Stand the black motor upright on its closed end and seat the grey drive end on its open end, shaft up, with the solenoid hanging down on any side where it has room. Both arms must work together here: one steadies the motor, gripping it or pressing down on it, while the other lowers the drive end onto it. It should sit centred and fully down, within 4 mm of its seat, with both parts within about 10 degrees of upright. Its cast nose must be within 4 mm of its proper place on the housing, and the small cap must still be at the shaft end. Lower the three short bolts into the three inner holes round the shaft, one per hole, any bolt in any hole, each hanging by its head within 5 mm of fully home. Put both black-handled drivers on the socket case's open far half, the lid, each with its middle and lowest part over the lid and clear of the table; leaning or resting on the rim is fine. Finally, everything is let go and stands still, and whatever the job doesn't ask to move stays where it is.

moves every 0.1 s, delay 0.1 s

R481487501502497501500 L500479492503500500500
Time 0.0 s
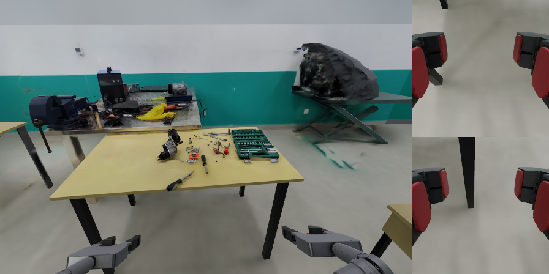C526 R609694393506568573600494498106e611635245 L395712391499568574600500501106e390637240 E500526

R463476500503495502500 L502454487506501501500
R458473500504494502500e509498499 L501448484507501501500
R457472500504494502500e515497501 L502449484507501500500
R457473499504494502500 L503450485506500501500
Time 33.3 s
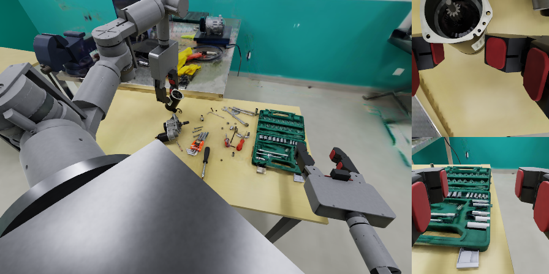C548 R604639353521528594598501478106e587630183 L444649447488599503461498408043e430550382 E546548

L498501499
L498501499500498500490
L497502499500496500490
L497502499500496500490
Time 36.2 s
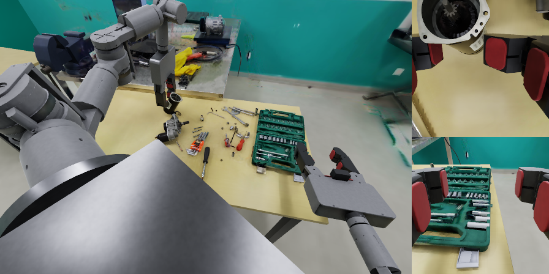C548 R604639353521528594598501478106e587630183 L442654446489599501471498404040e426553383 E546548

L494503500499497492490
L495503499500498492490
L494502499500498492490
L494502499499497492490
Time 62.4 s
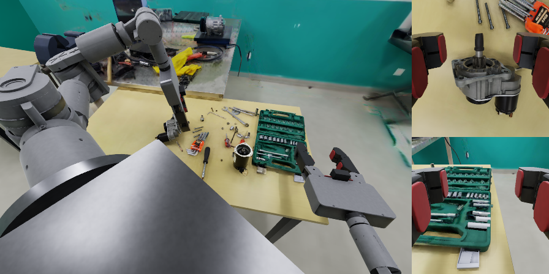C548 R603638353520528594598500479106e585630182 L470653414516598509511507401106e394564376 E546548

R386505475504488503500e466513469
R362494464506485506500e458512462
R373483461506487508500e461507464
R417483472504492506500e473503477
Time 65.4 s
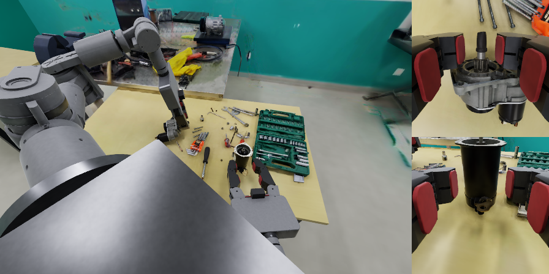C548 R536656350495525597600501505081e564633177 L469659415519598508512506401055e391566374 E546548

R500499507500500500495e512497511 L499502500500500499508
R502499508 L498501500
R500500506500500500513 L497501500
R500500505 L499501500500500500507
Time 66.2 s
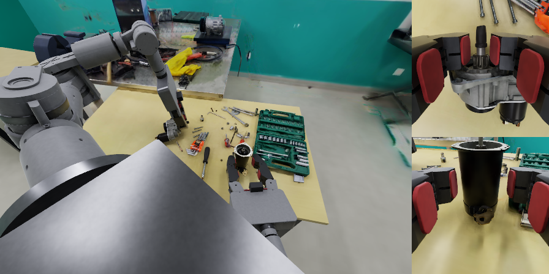C548 R535656356495524597600501505078e569632184 L468661415520598508512506401047e388566373 E546548

R500500504500500500510 L499500500
R500500503 L499500500
R500500502500500501460 L498501499500500500460
R500500501500500501465e509498504 L497501499500500500460
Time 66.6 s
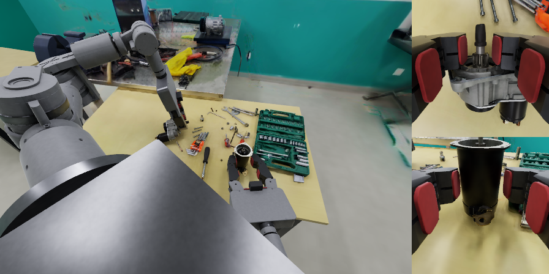C548 R536657357495525597600500505070e570631186 L467661415520598508512506401036e388566372 E546548

R500499500500500500489e511498505 L497500500500501500486
R501500500500500499464 L497501500
R501500500500500500469 L497502500
R500499500500500500473 L498502500
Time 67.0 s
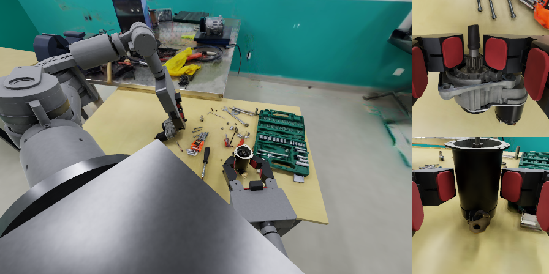C548 R536657357495525597600501505039e572631187 L466662414520598507512505401003e387566372 E546548

R500500500500500500473 L498502500
R499500500500500500473e510497504 L498502500
Re510497505 L498501501
hold
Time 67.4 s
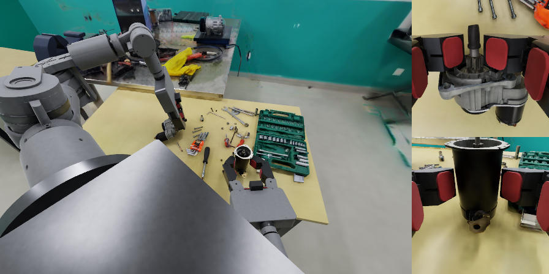C548 R536657357495525597600501504039e574630188 L466662414520598508512505401003e386566371 E546548

hold
hold
hold
L500503500500500501540
L501506500500500500540
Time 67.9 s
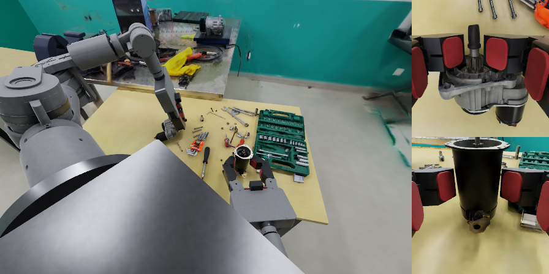C548 R536657357495525597600501505039e574630188 L466662414520598508512506401015e386566371 E546548

L501502501500500500540
L500497500500500500540
L499495500500499500540
L499495499500499500525
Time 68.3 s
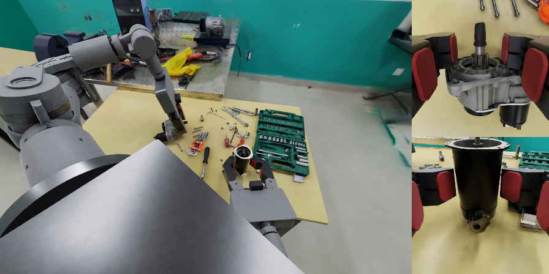C548 R536657357495525597600501505039e575630188 L465663415520598508511506401090e386566371 E546548

L503491499500500500509
L507488500
L509486500
L509486500
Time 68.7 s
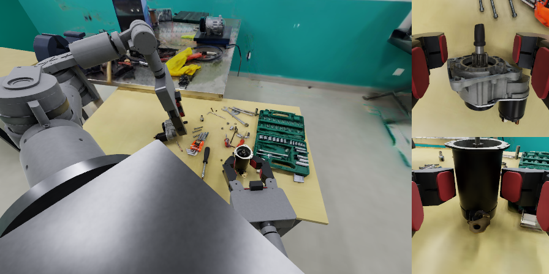C548 R536657357495525597600501504039e575630188 L466660415519598508511506401106e388566372 E546548

L509486499
L509486499
L505492500
L501498500
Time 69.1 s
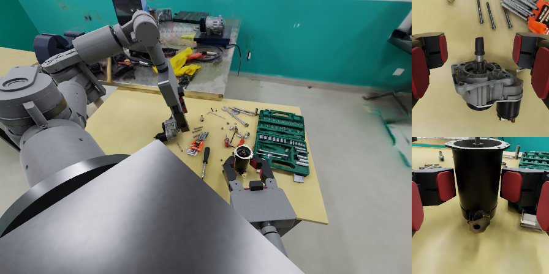C548 R536657357495525597600501504039e575630188 L470654415519598508510506401106e392565374 E546548

hold
hold
L499503500500499500490
L498506500500499500490
L497507500500499500494
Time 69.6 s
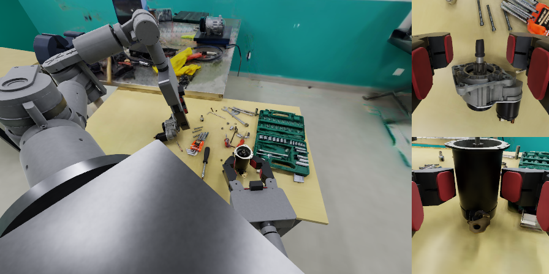C548 R536657357495525597600501504039e575630188 L470654415519598508511506401094e392565375 E546548

L497507500500500500493
L497508500499500500492
L497508501499499500490
L497507501
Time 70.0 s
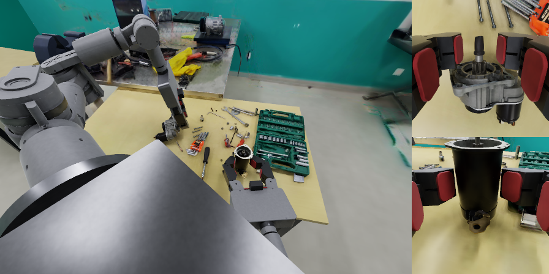C548 R536657357495525597600501504039e575630188 L469657415519598508512505401069e390565374 E546548

L498506500500500500487
L499504500500500500491
L498504501
L498504501500499500487
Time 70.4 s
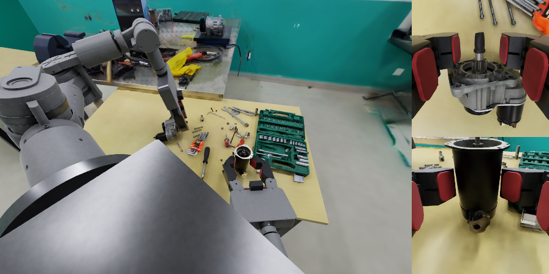C548 R536657357495525597600501504039e575630188 L468660415519598507512505401068e389566373 E546548

L498504500500499500492
L498503500500500499509
L497502500
L498501500
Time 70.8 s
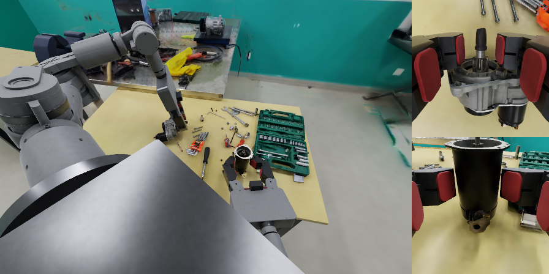C548 R536657357495525597600501504039e575630188 L466662415519598508513505401052e388566372 E546548

L498501499
L497501499500500500505
L497501500500500500495
L497501500500500500460
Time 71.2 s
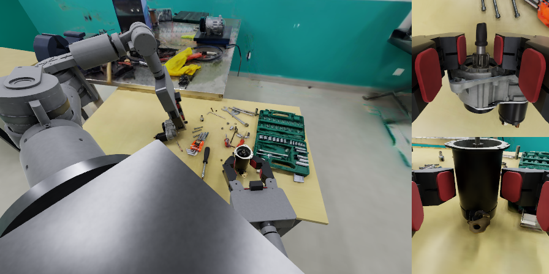C548 R536657357495525597600501504039e575630188 L465662415520598508513505401046e387566372 E546548

L497501499500500500460
L498500499500500500483
L497501500
L497502500
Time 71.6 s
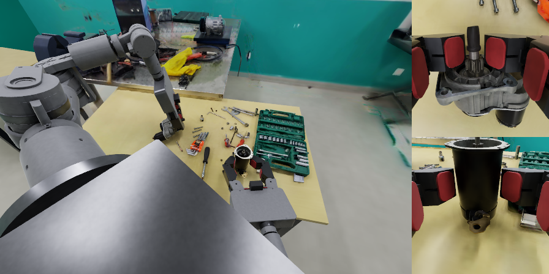C548 R536657357495525597600501504039e575630188 L464664414519598507513505401003e386566371 E546548

L498502499
L498501500
L498502500
L499502500
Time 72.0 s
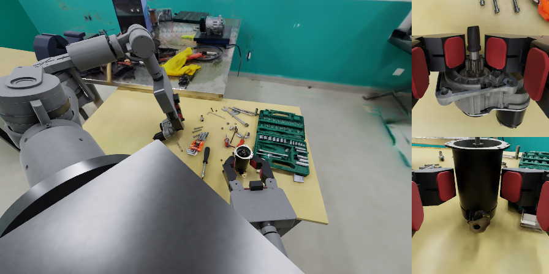C548 R536657357495525597600501504039e575630188 L464664414520598507513505401003e385566370 E546548

hold
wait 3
L497492499502500494498
L494485498504500488498
L491483497504500486498
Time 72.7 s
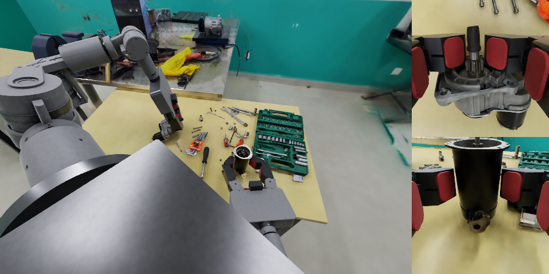C548 R535657357495525597600501505039e575630188 L462663414525596509513506401003e379564366 E546548

L491483497503500486498
L490483496503500486498
L490482497504500485498
L488481496504499485498
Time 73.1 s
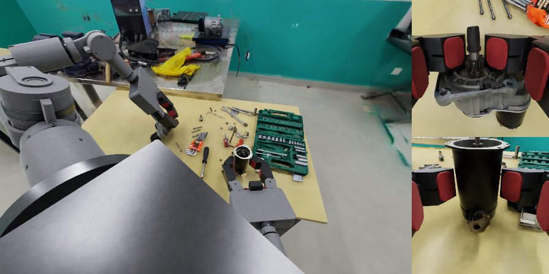C548 R535657357495525597600501505038e575630188 L458656412545588514513509401003e362557348 E546548

L489482495504499485498
L487483496505500485498
L487482497505500485498
L488483495504499485498
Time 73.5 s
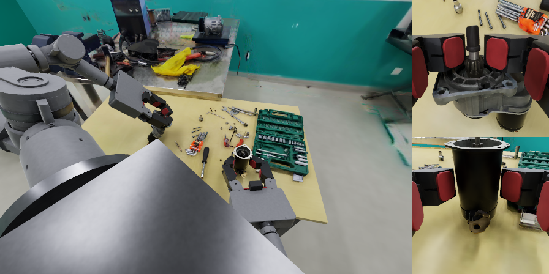C548 R535657357495525597600501505038e575630188 L452649410563576519515513402003e353552329 E546548

L486484496504500485498
L490486495504500485498
L494485495505500485498
L492486495506500486498
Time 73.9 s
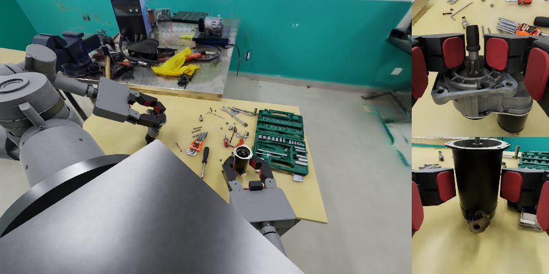C548 R535657357495525597600501505038e575630188 L447643408577559524518516403003e350562316 E546548

L493487495505500486498
L493488496505500485498
L492488495505501485498
L492487495506501486498e513543495
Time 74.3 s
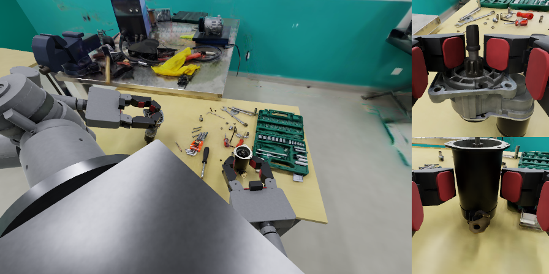C548 R536657357495525597600501505038e575630188 L443639406587540528522519404003e351576310 E546548

L491487495506500486498e515544496
L494488495505500487498
L494490496504500489498
L495490496504501491498
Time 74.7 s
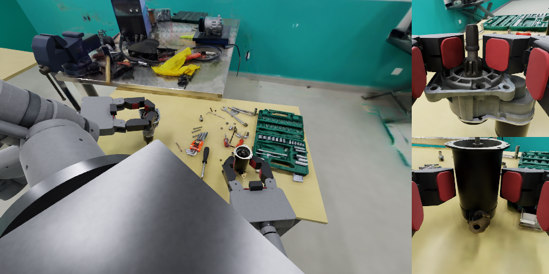C548 R536657357495525597600501505038e575630188 L439635404593521530526522406002e357591309 E546548

L495490497504501491498e515525509
L495491496504500490498e517527510
L494492496504500490498
L497494498502500494498
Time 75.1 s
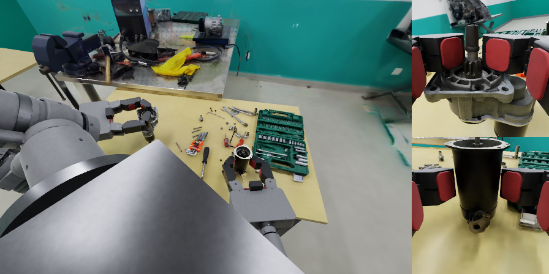C548 R536657357495525597600501505038e575630188 L437633403595506531528523407002e362600312 E546548

L501496500
L500497500
L500497500
L500497500
L500497500
hold
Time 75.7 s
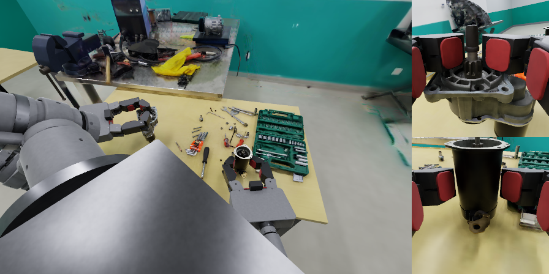C548 R536657357495525597600501505038e574630188 L436632402595503531529523407002e363601314 E546548

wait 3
R500499500500502500490 L502496500
R500500500500504500490 L504492499
R500499500500504500490 L506490497
R500500499500504500490 L508490496
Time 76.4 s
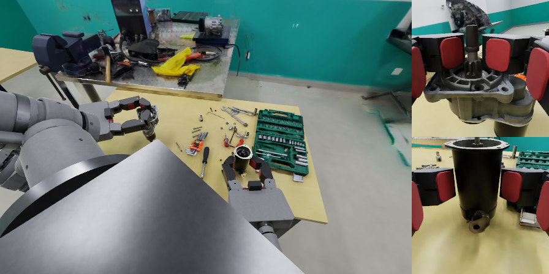C548 R536658357498525597600501501038e572630189 L438629402595503530529524407002e363601312 E546548

R499500499500503500490e498498505 L507492497500501500498e505507491
R499499500500503500490e498497507 L508492497e506508496
R501500500500505500490 L510493495500502501498
R500499500500503500490 L506496497
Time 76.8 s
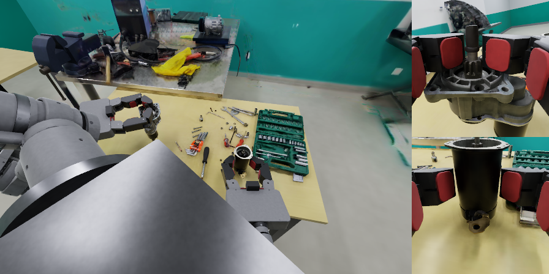C548 R536658357503525597600501496038e570629190 L442625400596503529527524407002e364603309 E546548

R499499500500503500490 L506495498
R500500500500504500490 L508493496500501500498
R499498500500503500490e499497508 L508494496e504505499
R499499500500503500490e501496509 L508494497500501500498e504506498
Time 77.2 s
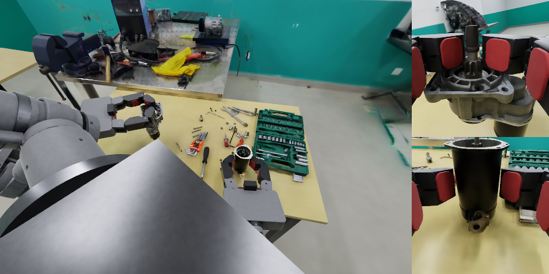C548 R536658357508525596600501492038e566629192 L445623398596503527525524406002e363603307 E546548

R501500500500504500490 L509493496500502500498
R500499500500503500490 L510492496
R499498499500503500490 L510492496500501500498
R500499499500504500490 L510493496500501500498
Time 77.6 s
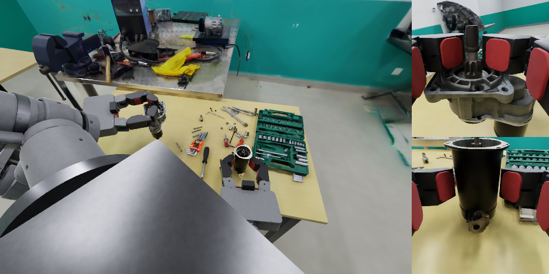C548 R536658357512526596599501488038e564628194 L449620396597503524523524406002e364604306 E546548

R500499500501504500490 L509493496500501500498
Re501496507 L509492496500501500498
Re507497507 L510492496500502500498
L510492497e503504500
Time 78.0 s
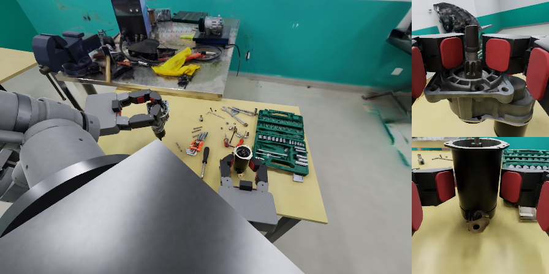C548 R536658356516525596599501484038e562627196 L453617394597503522521524405002e364603304 E546548

L510492496501501500498e504504498
L510493496
L509493497500501500498
L509492496500502500498
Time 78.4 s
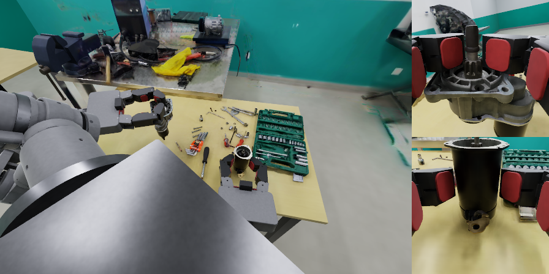C548 R536658357516525596599501484038e563626197 L458613392598503520519524405002e365604303 E546548

Re507498505 L510492496
Re508497506 L510492496500501500498
L509493496500501500498
L510492496500501500498
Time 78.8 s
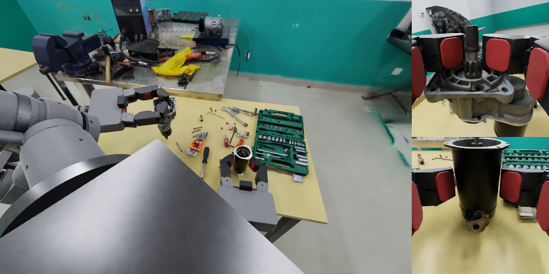C548 R536658356516525596599501483038e564626198 L462610390598503517516524404002e364604303 E546548

L510492497500501500498
L510493497500502499498
L510494496e503504502
L510494496
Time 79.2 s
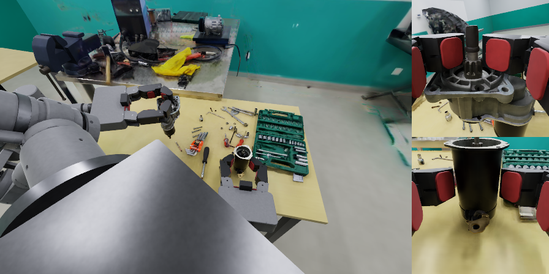C548 R536658356516525596599501483038e564626198 L467607388599502515514524404002e364604303 E546548

Re507497505 L510494496500501500498
Re507497506 L511495496500502500498
L511495496500502500498
L511495496500502500498
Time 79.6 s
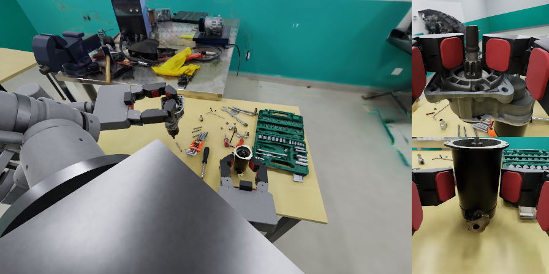C548 R536658356516525596599501483038e566625200 L471605385599502512511524404002e365605303 E546548

L511496496500503500498
L511497496
L511497495500502500498
L511497495500503500498
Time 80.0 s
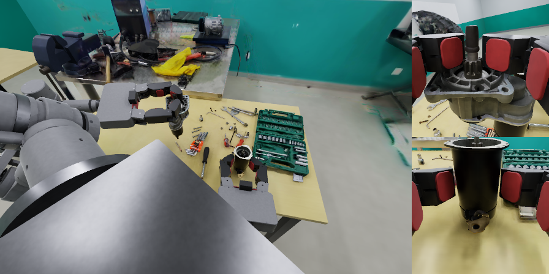C548 R536658356516525596599501483038e566625200 L476603383600502508508524403002e365604305 E546548

Re506497504 L511498496500503500498
Re506497505 L511498496500503500498
L510498496
L509498497500502500498
